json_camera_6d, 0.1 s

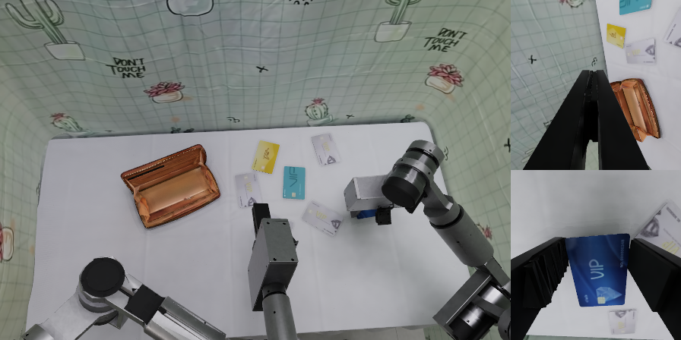R 256 90 807, 0 38 93, -100 8 -3, 56. L 10 79 674, -11 -65 75, -18 75 63, 0. Camera 832, 0 -39 -92
{"right": {"position": [0.256, 0.090, 0.807], "rotation": [0.080, 0.923, -0.377, -0.997, 0.076, -0.026], "gripper": 0.056}, "left": {"position": [0.010, 0.079, 0.674], "rotation": [0.977, 0.061, 0.204, -0.180, 0.753, 0.633], "gripper": 0.000}}

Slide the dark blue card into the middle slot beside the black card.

{"right": {"position": [0.257, 0.090, 0.808], "rotation": [0.080, 0.923, -0.377, -0.997, 0.076, -0.026], "gripper": 0.050}, "left": {"position": [0.032, 0.092, 0.665], "rotation": [0.971, 0.129, 0.203, -0.236, 0.665, 0.709], "gripper": 0.000}}
